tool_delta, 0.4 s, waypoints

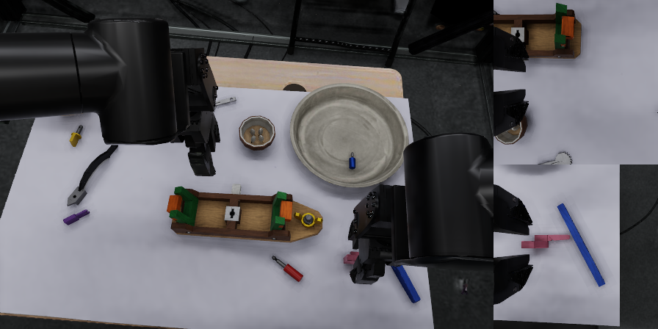R 189 687 137, 0 100 -2, -7 -2 -100, 27. L -64 632 301, 14 99 -1, 9 0 100, 25. Camera 759, 0 91 41, 100 0 0

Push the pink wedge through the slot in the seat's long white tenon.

R501500520499500500498 L500500500500500500501
